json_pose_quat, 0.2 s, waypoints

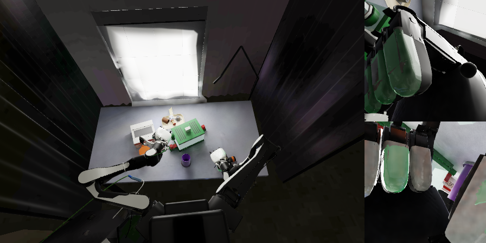R 266 -239 30, -8 38 -92, -98 -20 0, 52, tips 47 110 72, 48 33 75, 23 73 8, 36 71 -7, 49 71 -22. L 353 123 212, -1 -8 -100, 93 -38 2, 48, tips 26 -110 77, 27 -35 81, 18 -73 13, 35 -70 1, 50 -70 -13. Camera -133 8 1280, 51 -2 -86, -9 -100 -2
{"right": {"position": [0.266, -0.239, 0.030], "rotation": [0.126, -0.760, 0.619, 0.154], "gripper": 0.052, "thumb": [0.047, 0.110, 0.072], "index": [0.048, 0.033, 0.075], "middle": [0.023, 0.073, 0.008], "ring": [0.036, 0.071, -0.007], "little": [0.049, 0.071, -0.022]}, "left": {"position": [0.353, 0.123, 0.212], "rotation": [0.030, 0.829, 0.558, -0.025], "gripper": 0.048, "thumb": [0.026, -0.110, 0.077], "index": [0.027, -0.035, 0.081], "middle": [0.018, -0.073, 0.013], "ring": [0.035, -0.070, 0.001], "little": [0.050, -0.070, -0.013]}}

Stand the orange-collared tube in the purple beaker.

{"right": {"position": [0.266, -0.240, 0.025], "rotation": [0.126, -0.760, 0.619, 0.151], "gripper": 0.059, "thumb": [0.047, 0.109, 0.072]}, "left": {"rotation": [0.030, 0.829, 0.558, -0.024], "gripper": 0.053, "thumb": [0.026, -0.109, 0.077], "index": [0.027, -0.036, 0.081]}}
